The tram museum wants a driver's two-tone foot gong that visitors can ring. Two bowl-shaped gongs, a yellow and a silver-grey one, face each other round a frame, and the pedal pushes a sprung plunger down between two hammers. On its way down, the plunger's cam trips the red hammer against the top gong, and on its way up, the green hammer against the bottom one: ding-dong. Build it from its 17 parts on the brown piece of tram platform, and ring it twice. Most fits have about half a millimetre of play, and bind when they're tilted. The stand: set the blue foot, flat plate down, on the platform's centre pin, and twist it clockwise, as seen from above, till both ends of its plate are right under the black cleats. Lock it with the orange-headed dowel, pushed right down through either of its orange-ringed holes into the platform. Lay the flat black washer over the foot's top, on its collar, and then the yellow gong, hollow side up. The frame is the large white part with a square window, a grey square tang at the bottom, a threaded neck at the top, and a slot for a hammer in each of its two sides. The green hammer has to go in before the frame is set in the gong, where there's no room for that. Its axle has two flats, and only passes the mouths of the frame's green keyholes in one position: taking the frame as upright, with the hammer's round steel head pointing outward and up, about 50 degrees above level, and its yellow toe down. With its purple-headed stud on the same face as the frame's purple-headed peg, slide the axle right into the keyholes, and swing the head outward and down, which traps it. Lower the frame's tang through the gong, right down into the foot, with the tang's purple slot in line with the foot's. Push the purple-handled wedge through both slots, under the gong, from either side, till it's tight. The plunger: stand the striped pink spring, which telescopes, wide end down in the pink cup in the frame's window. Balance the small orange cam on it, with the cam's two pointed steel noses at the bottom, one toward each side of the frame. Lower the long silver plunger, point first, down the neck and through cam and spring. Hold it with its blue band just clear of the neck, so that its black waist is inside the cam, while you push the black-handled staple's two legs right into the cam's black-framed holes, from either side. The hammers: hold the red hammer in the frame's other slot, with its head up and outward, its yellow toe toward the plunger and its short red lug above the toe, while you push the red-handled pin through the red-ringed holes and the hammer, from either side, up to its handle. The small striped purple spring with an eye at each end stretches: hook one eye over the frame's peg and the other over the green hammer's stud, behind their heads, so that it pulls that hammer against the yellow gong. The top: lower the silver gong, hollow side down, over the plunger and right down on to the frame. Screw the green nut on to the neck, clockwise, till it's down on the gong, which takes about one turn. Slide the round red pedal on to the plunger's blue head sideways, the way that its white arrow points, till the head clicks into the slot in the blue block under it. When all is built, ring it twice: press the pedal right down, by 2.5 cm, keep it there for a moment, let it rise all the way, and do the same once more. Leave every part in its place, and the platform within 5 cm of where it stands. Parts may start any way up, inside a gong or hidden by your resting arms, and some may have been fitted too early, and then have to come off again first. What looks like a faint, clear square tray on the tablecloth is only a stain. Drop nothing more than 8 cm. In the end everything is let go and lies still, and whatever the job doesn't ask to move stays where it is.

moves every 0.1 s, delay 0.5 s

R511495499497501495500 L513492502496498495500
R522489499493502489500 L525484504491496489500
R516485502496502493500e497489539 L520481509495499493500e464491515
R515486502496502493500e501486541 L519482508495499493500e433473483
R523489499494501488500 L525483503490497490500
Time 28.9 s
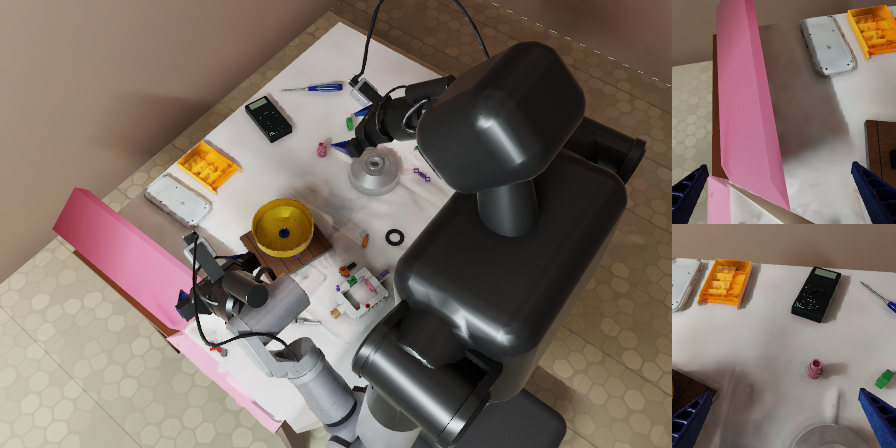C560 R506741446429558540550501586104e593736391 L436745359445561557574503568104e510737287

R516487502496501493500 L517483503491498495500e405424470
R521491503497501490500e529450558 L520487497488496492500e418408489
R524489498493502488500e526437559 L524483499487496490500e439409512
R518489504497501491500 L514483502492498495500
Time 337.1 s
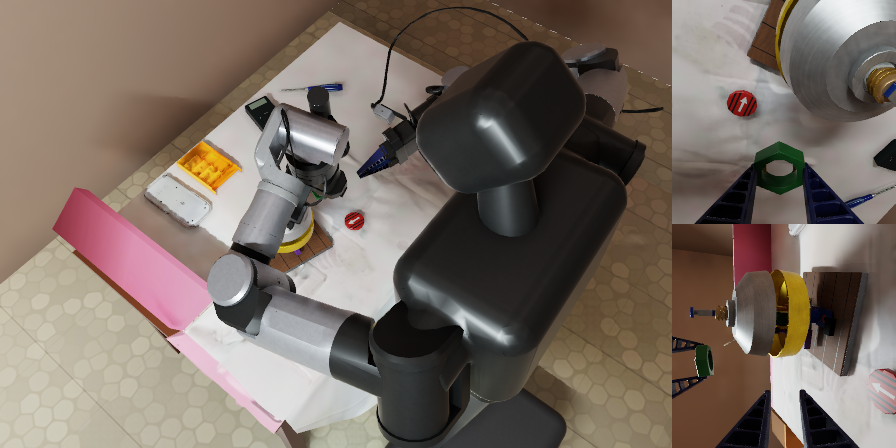C560 R514754424415533459522593529022e622693434 L491740404501598519409493541034e470688329

L481501498495488499490e499482502
Re502505497 L483504497496490499490e498481500
Re502505497 L487501498498494501490
L492502498498495500490
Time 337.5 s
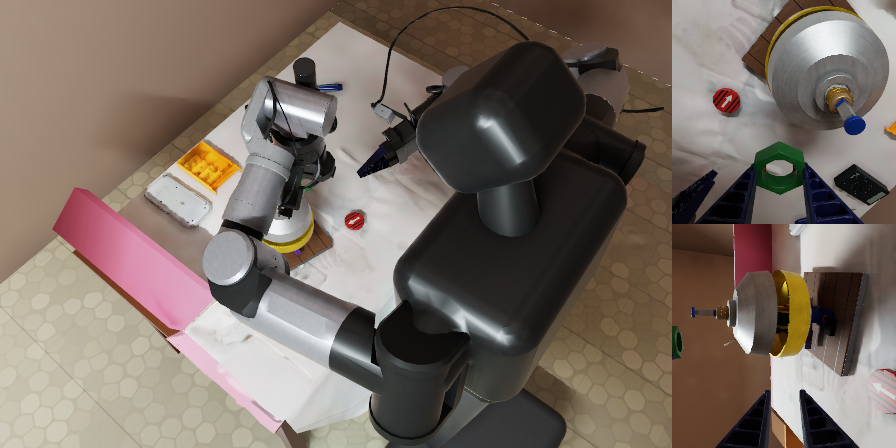C560 R514754424415533459522593529022e622693434 L483732403499599510402497518034e469679332

L492502498498495499490
L492503497498495499490e500490500
L493502498498496500490e500488500
L491501499498496501490
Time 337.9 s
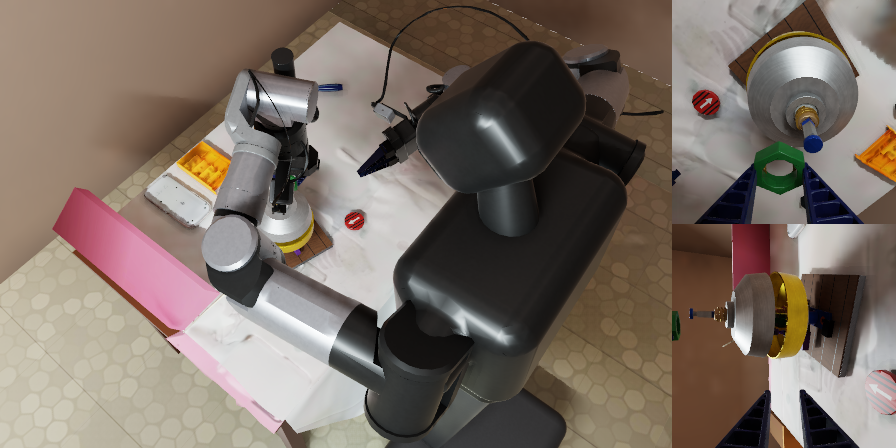C560 R514754425415533460523593529022e623694434 L476733403499600505400498504034e469673333

L494502499498496500490
L495502498498497499490
L495502498499497499490
L497501499e499492499
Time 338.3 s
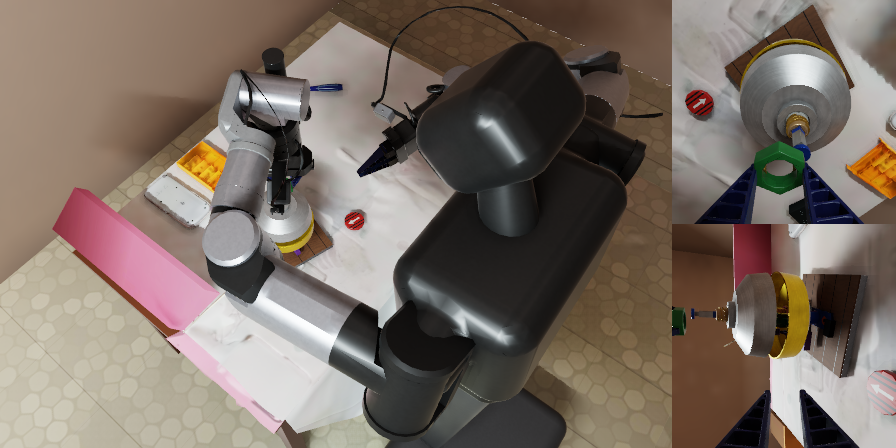C560 R514754425415533460522593529022e623694433 L474734402499600502400499498034e470672334

Le499492499
L497499499
hold
hold
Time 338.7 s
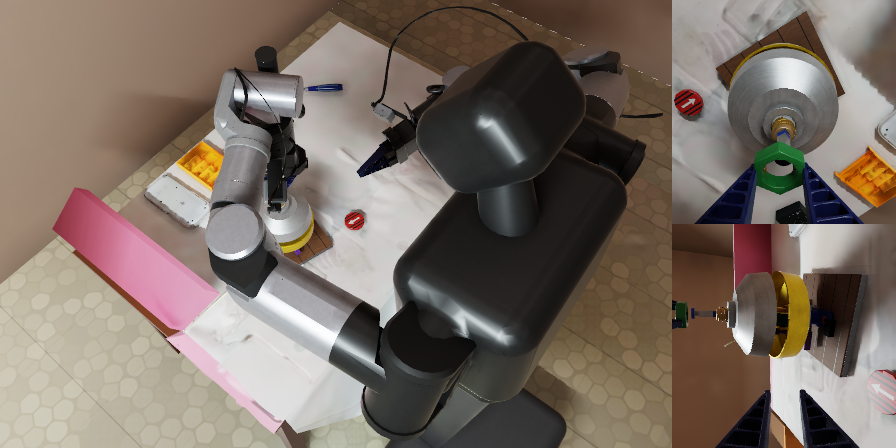C560 R514754425415533460522593529022e623694433 L471734402500600500400500493034e470670335

hold
L500502500
L500505501498500500490
L500505501
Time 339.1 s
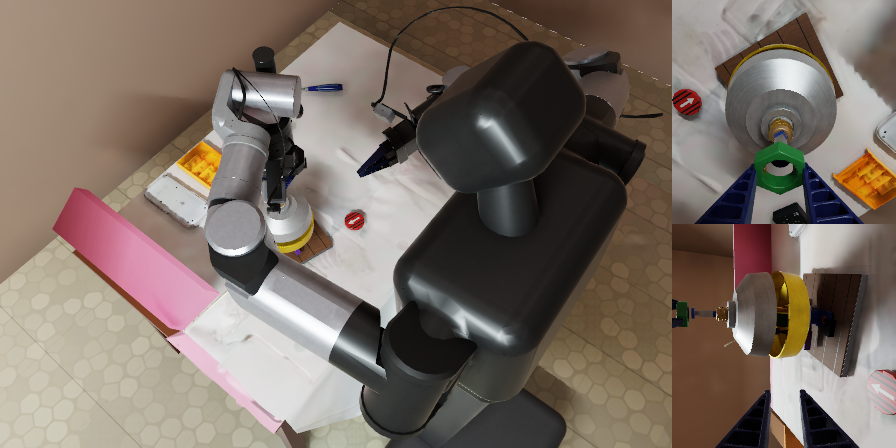C560 R514754425415533460522593529022e623694433 L471735402500600500400500492034e470668335

L500504500
L499505499
L500507500
L501505500e499495499
L501505500e499494499
L497505499
L499506499
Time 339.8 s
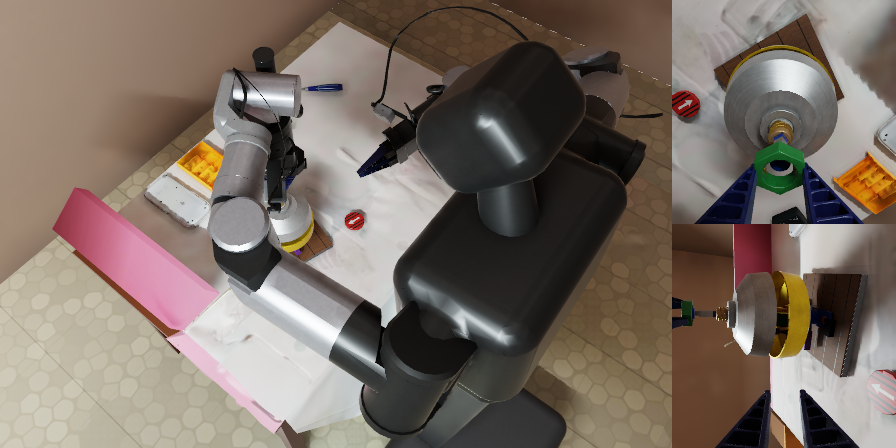C560 R514754425415533460522593529022e623694433 L471737402500600498400499492034e471668336

L500505499
L500505499
L501506499
L501507499
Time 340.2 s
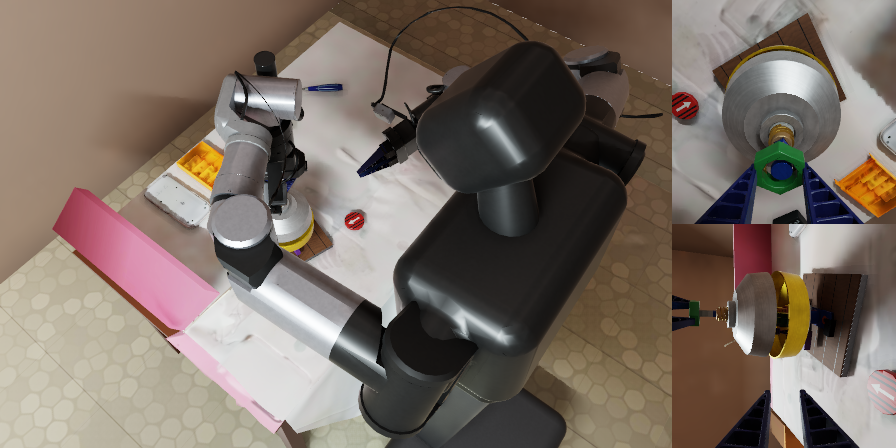C560 R514754425415533460522593529022e623694433 L471739402500600498400499492034e471668336

L501505500
L501505500
L500506500
L499508499
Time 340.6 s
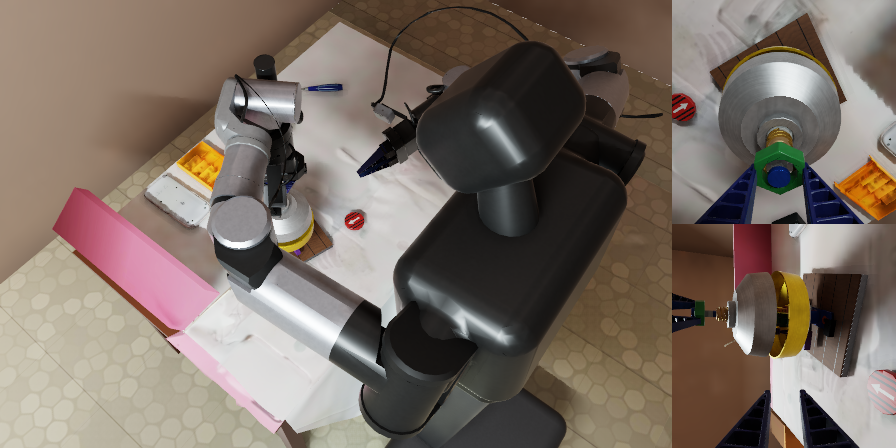C560 R514754425415533460522593529022e623694433 L471741402500600498400499492034e471669336

L500506499
L500505499
L501506500
L501507500
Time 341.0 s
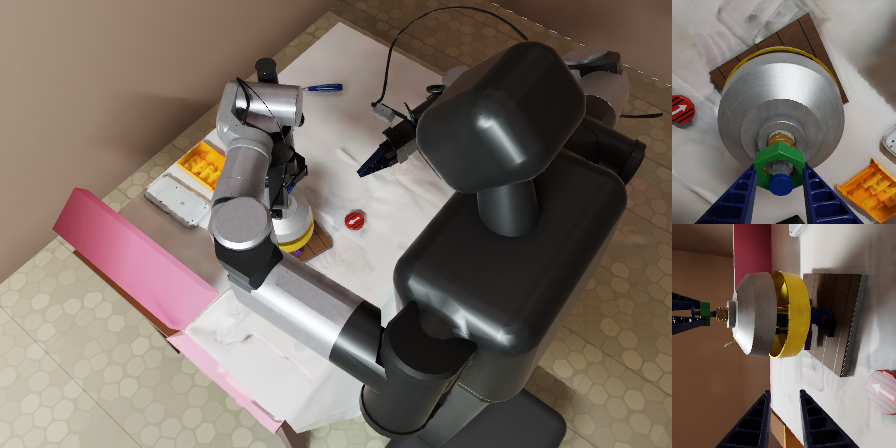C560 R514754425415533460522593529022e623694433 L471743402500600498400499492034e471670336

L500505499
L500503499
hold
hold
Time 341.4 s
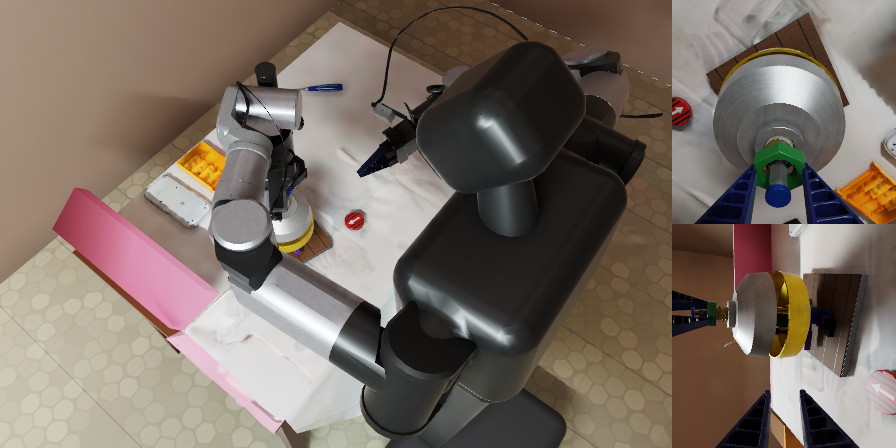C560 R514754425415533460522593529022e623694433 L471745402500600498400499492034e471671335

hold
L500501500500510500490
L500501500500521500490
L500501500500523499490
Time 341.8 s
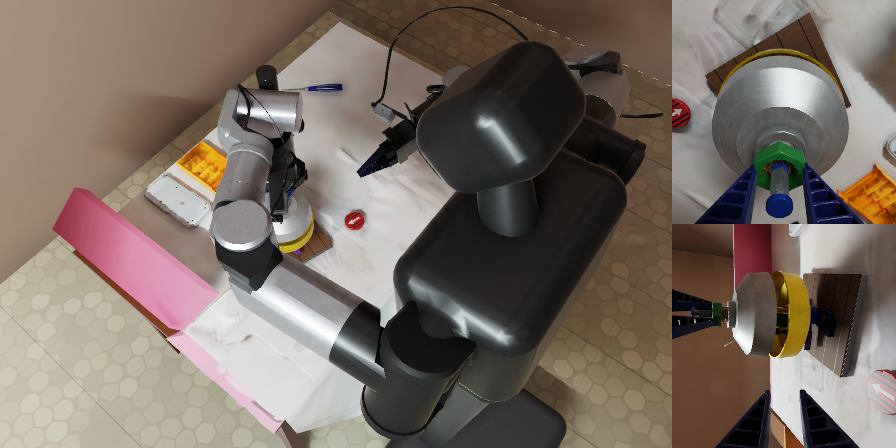C560 R514754425415533460522593529022e623694433 L471746402500600498400499492033e471671336

L500502499500523499490
L500502499500534499490
L500502500500544499490
L500502500499546499490
L501502499499546499490
L500502500499546499490
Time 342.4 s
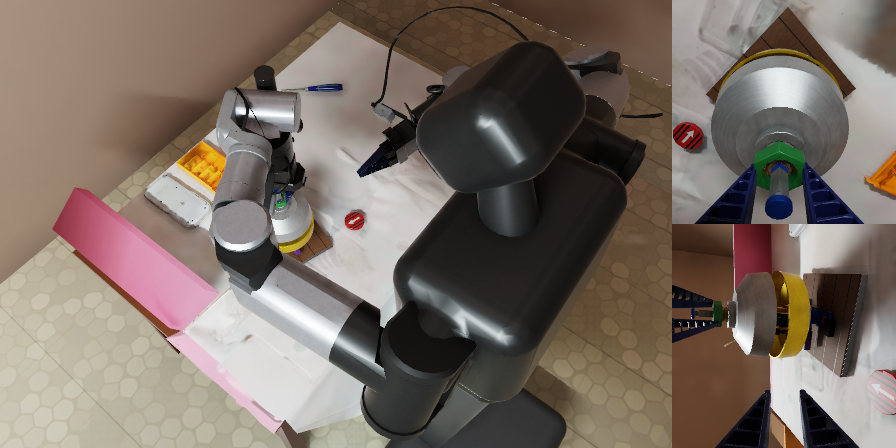C560 R514754425415533460522593529022e623694433 L471746402499600499403500526033e471672336

L500502500499546499490
L501502499499546499490
L501502499499546499490
L501502500499546499490
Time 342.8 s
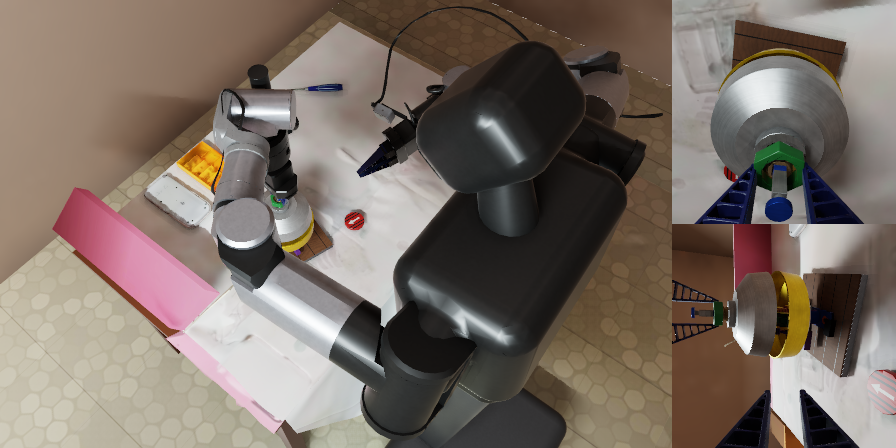C560 R514754425415533460522593529022e623694433 L471746402499600499444500583033e472672337

L501502500499547499490
L501502499499547499490
L501502499499546499490
L501502499500546499490
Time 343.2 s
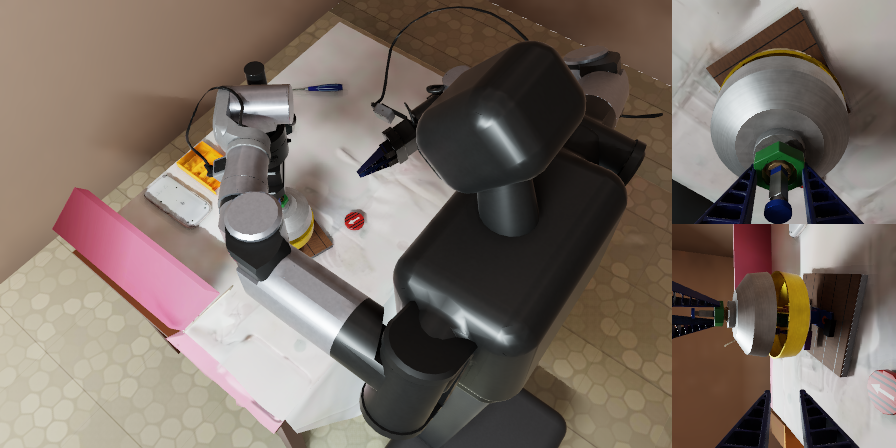C560 R514754425415533460522593529022e623694433 L471746403500600499514501599033e475672340

L501502499500546499490
L501502499499547499490
L501502499499547500490
L500502499499547500490
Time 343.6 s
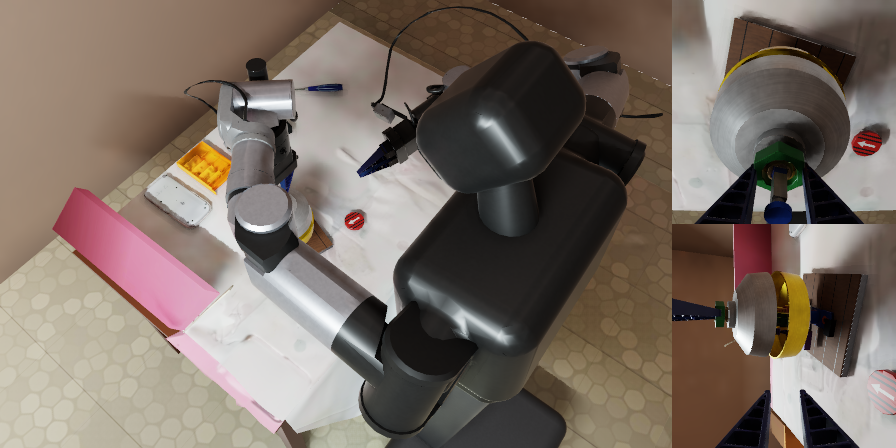C560 R514754425415533460522593529022e623694433 L471747403500600499576501565033e478672342

L501502499500547499490
L501502499500547499490
L501502499500547499490
L501502499499530500490
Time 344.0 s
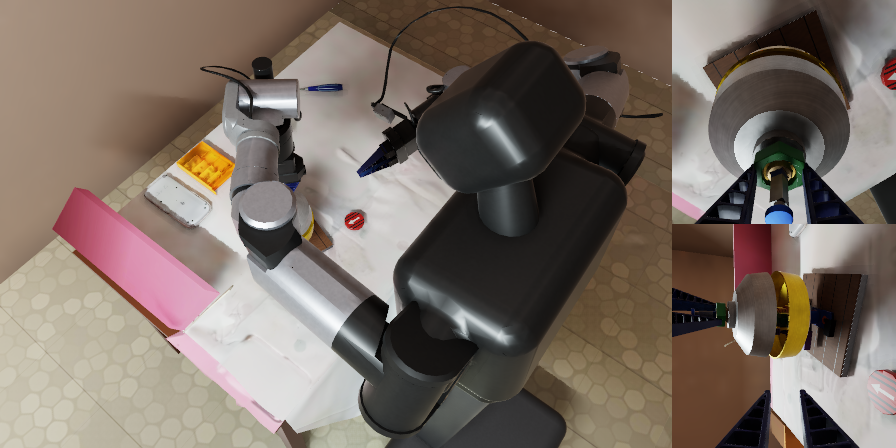C560 R514754425415533460522593529022e623694433 L471747403500600498600500498033e478672343

L501501499499513500490
L501501499500505500490
hold
hold
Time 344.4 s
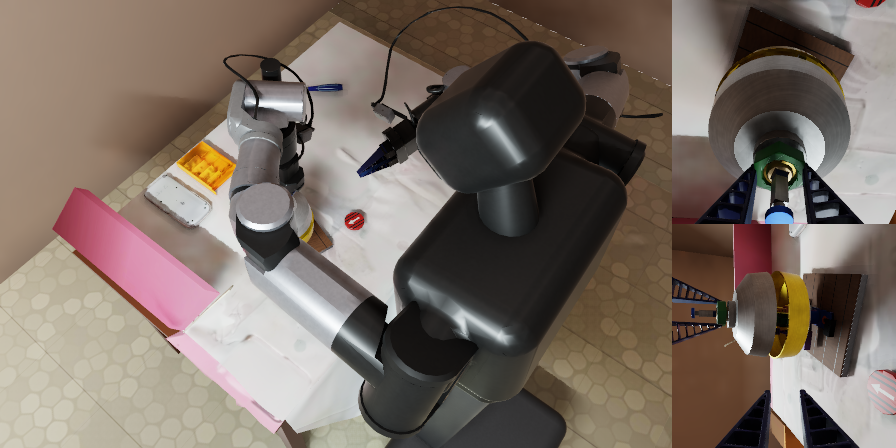C560 R514754425415533460522593529022e623694433 L471747403500600498573499431033e477671342

hold
hold
hold
L500501499499500500515
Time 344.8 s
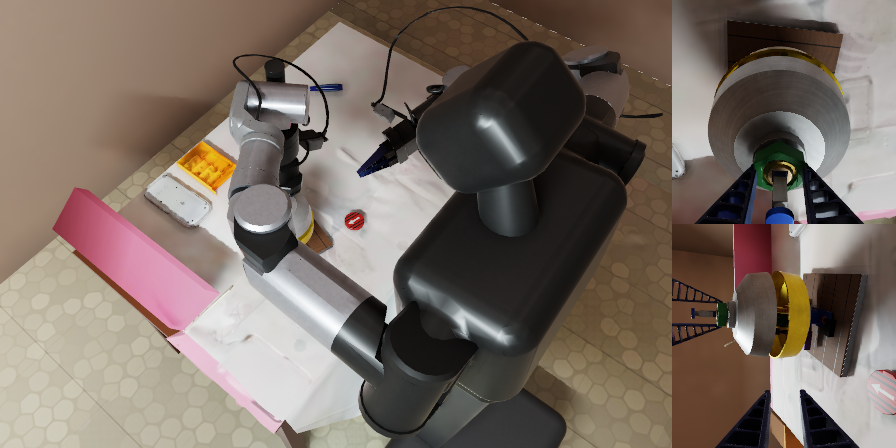C560 R514754425415533460522593529022e623694433 L471747403500600498564499423033e477671342

L500501499499500500515
L500501499500500500513
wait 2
L500498501
L500498501
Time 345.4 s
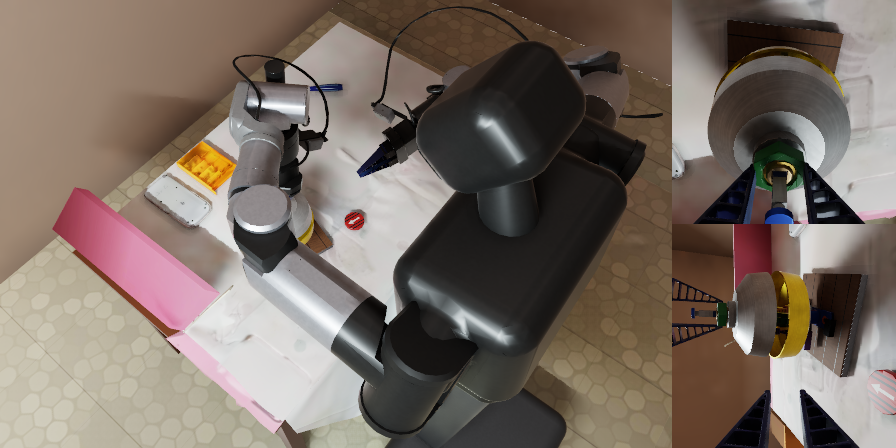C560 R514754425415533460522593529022e623694433 L471748402500600498564498424045e477672341

L500499501500478500500
L500499501500456501500
L500498502500450501500
L500497502501450501500
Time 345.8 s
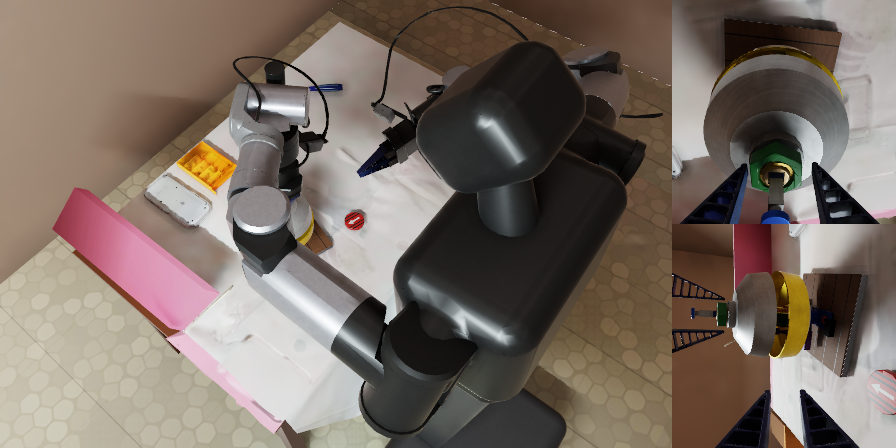C560 R514754425415533460522593529022e623694433 L471748402500600498564498424047e477672342

L500497501501450501500
L500498501500450500500
L500499501500450500500
L500499501500450501500
L500498500500450501500
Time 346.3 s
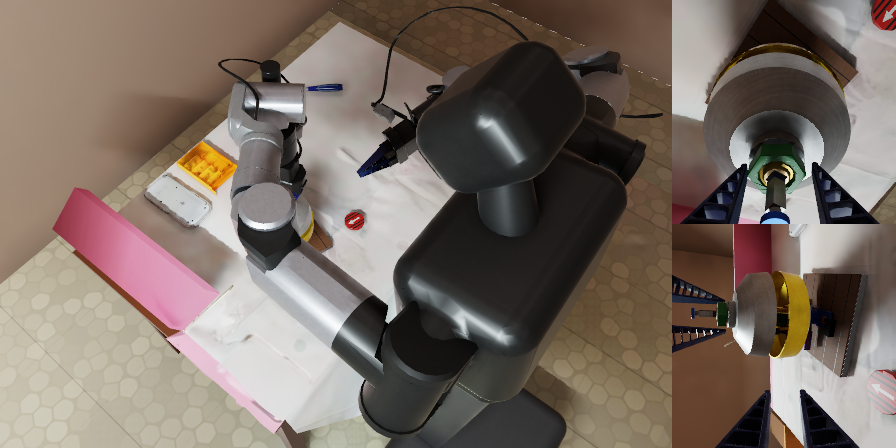C560 R514754425415533460522593529022e623694433 L471748402500600498599500486047e478672343

L500498500501450500500
L501499501501450500500
L502499501501450501500
L502499501501451501500
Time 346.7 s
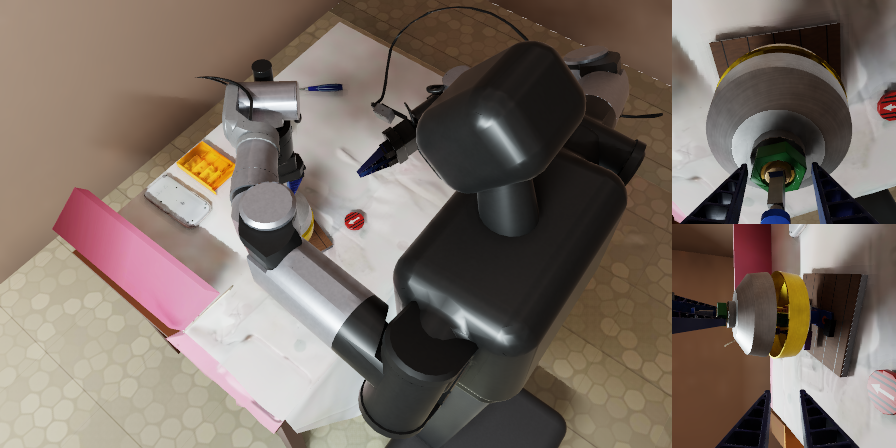C560 R514754425415533460522593529022e623694433 L471748402500600498580502560047e478672343

L501499501500451500500e494507493
L501499501500451500500e495508494
L503499501501451500500
L500498500502473501500
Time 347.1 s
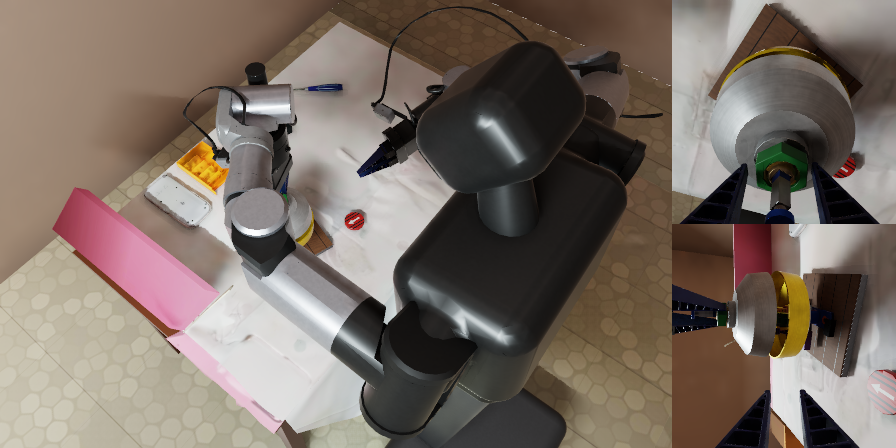C560 R514754425415533460522593529022e623694433 L471748402500600498503502600047e475673340

L499498501503496501500
hold
hold
L501499501500500499460
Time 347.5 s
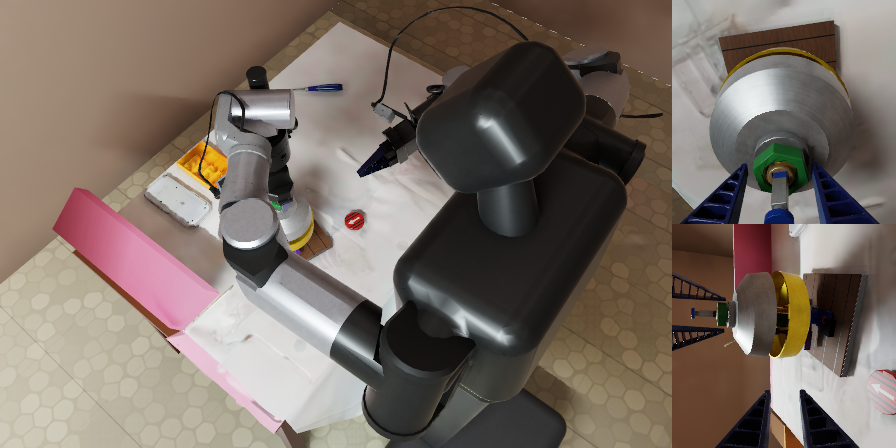C560 R514754425415533460522593529022e623694433 L471748402500600498440501580047e473675338

L501499501500500499460
L500499500500500500466
L500499500500500500467
L500499500500500500467
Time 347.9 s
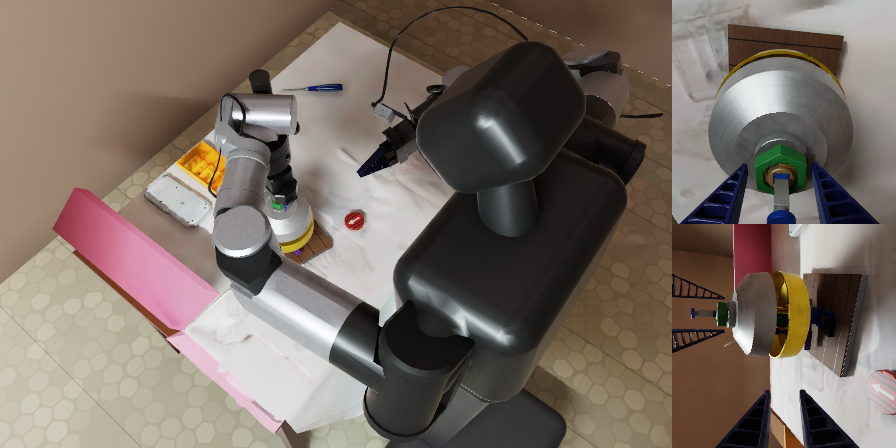C560 R514754425415533460522593529022e623694433 L471748402499600500437499578041e471675336

L500499500500500500467
hold
hold
hold
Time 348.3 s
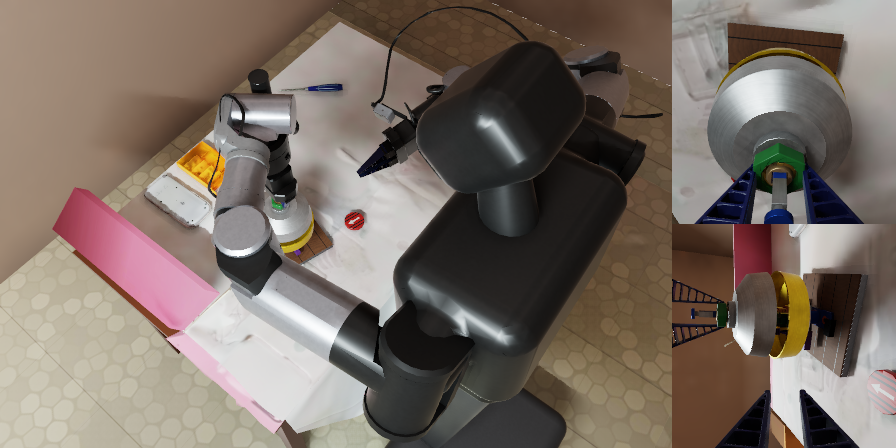C560 R514754425415533460522593529022e623694433 L471748402499600500437499578034e471675336

hold
L500500500500510500490
L500500500500521500490
L500500501500523500490
L500500501499523500490
L500500500499521500490
L500500500500518500490
L500500501500518500490
L500500501500518500490
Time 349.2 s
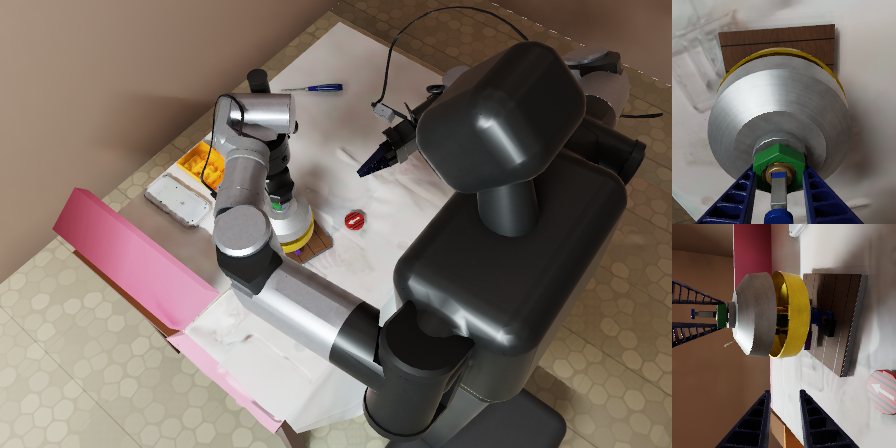C560 R514754425415533460522593529022e623694433 L471748402500600500462499593034e472675336

L500500500500518500490
L500500500500518500490
L500500501500518500490
L500500501499518500490
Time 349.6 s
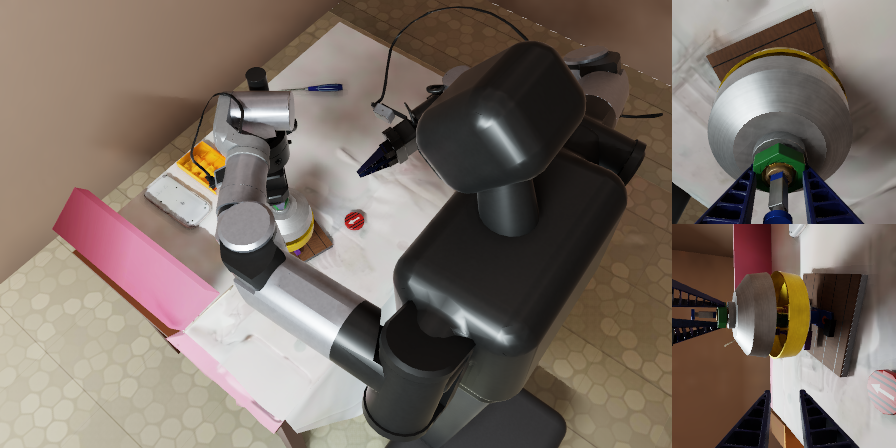C560 R514754425415533460522593529022e623694433 L471748402500600500487500599034e473675338

L500500500499518500490
L500500500500518500490
L500500500500518500490
L500500501500518501490
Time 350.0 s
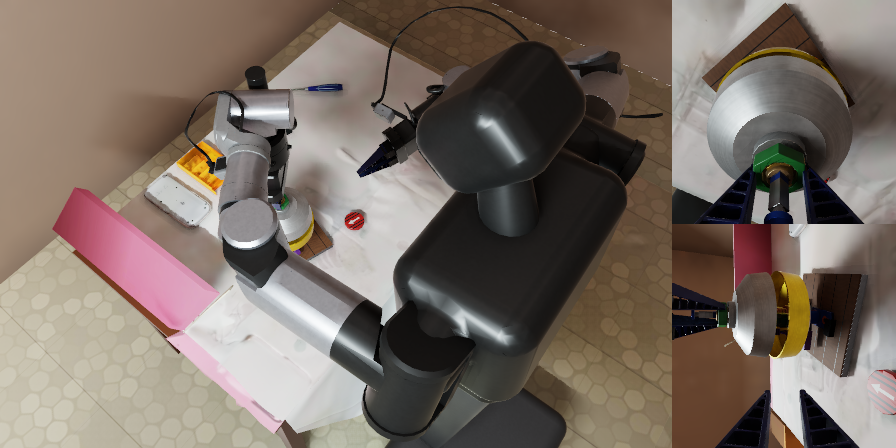C560 R514754425415533460522593529022e623694433 L471748402500600501515499599034e474674339

L500500501500518501490
L500500501500518500490
L500500501500518500490
L500501500500518500490
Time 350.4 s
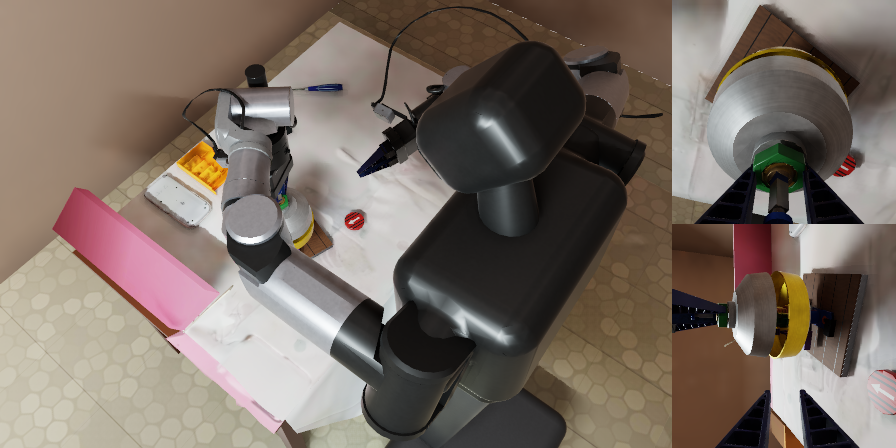C560 R514754425415533460522593529022e623694433 L471748402500600500545500589034e475674340

L500500500500518500490
L500500500500518500490
L500500501499518501490
L500500501499518501490
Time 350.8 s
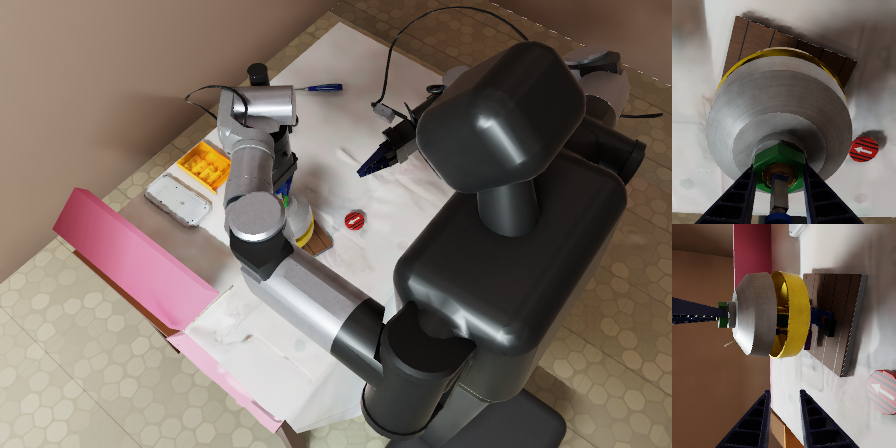C560 R514754425415533460522593529022e623694433 L471748403500600500565500576034e476674341

L500500501500518500490
L499501500500518500490
L500501500500518500490
L500500500500518500490
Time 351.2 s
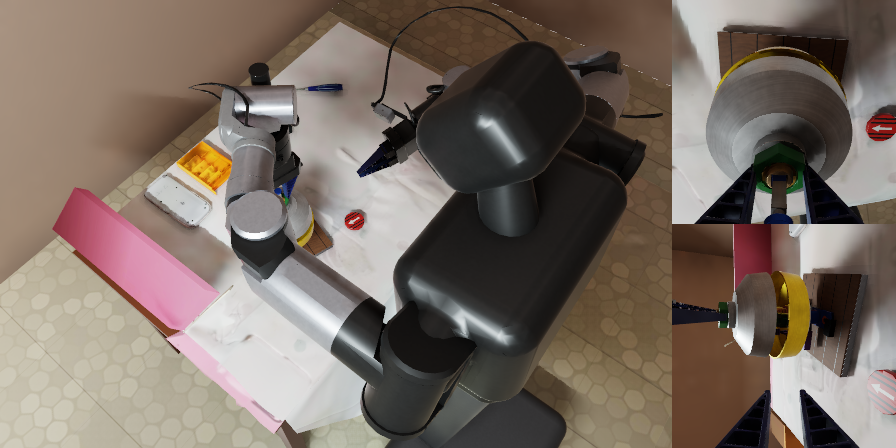C560 R514754425415533460522593529022e623694433 L471749403500600500585500552034e477674341

L500500500500519500490
L500501500500519500490
L500500500500500500490
L500500500500500500490
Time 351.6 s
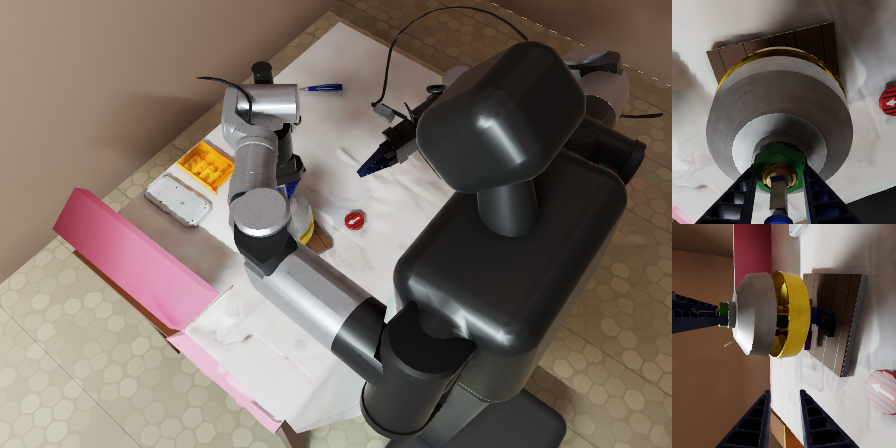C560 R514754425415533460522593529022e623694433 L471749403500600500595500530034e477674342

L500500500500506500490
hold
hold
hold
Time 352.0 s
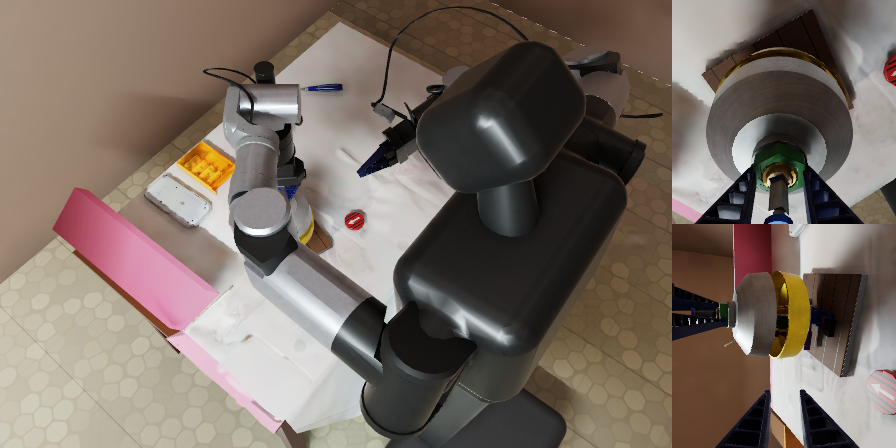C560 R514754425415533460522593529022e623694433 L471749403500600500599500514034e477674342

L500501500500508500490
L500501500500516500490
L500501500500518500490
L500500500500500500490
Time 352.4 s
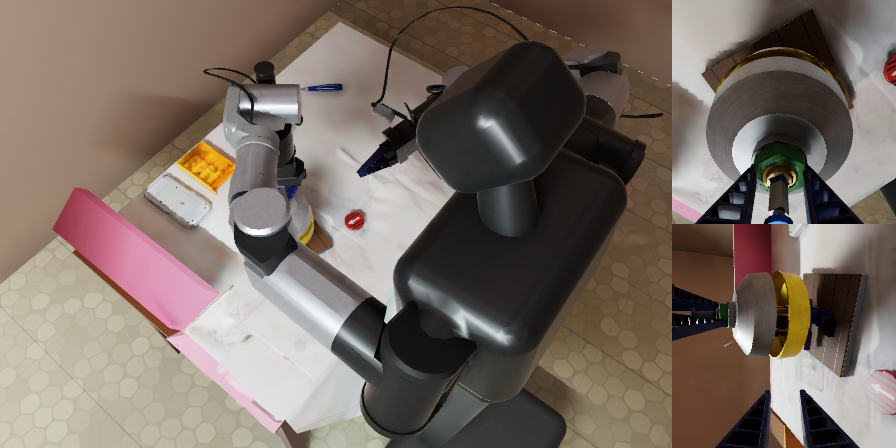C560 R514754425415533460522593529022e623694433 L471749403500600500600500509034e477674342

L500500500500500500490
L500500500500505500490
hold
hold
hold
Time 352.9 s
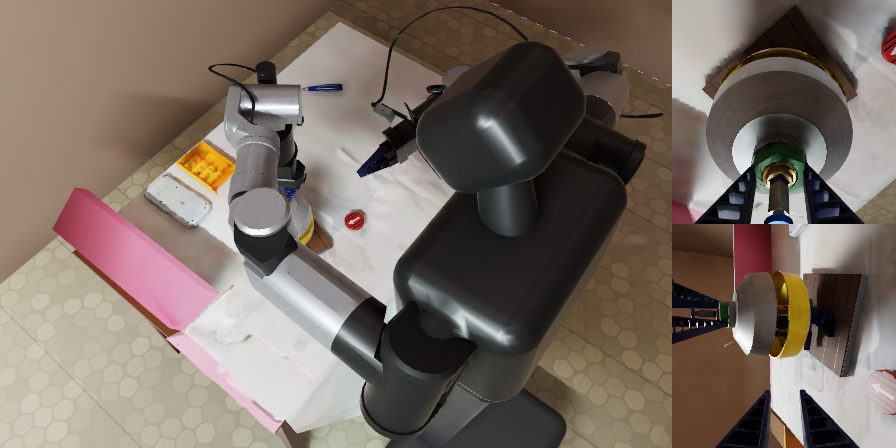C560 R514754425415533460522593529022e623694433 L471749403500600500600500495034e477673342

L500500500500500500514
L500500500500500500513
L500500500500500500511
hold
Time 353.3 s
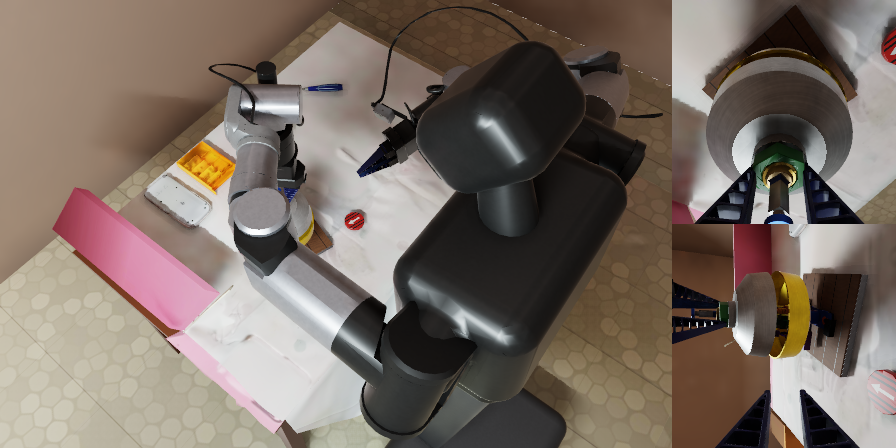C560 R514754425415533460522593529022e623694433 L471749403500600500600500491034e477673342

hold
hold
hold
R500505498506495500540 L500485500
R500509496512490500540 L500471500
